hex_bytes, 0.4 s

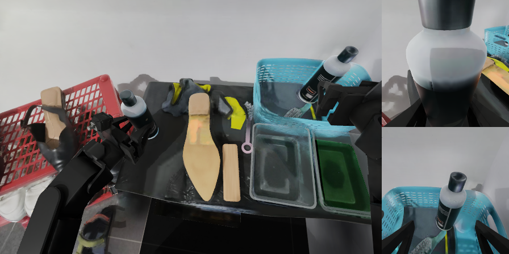R 289 336 253, 7 37 93, 100 0 -7, 79. L -151 401 224, 53 21 82, 84 0 -54, 46. Camera 480, -7 89 45, 100 8 0

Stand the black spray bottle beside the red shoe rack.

80080080080080080032B77B7FD820800800800B24
